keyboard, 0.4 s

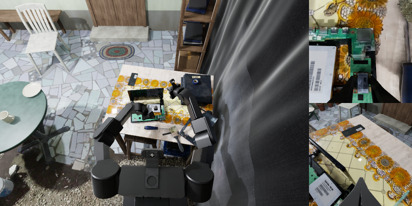R 80 1085 757, -60 50 63, 72 0 69, 0. L -32 1225 603, 57 82 4, 7 0 -100, 25. Camera 1265, -1 86 51, 100 2 0

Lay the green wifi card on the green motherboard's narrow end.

L> a1 f1 x6
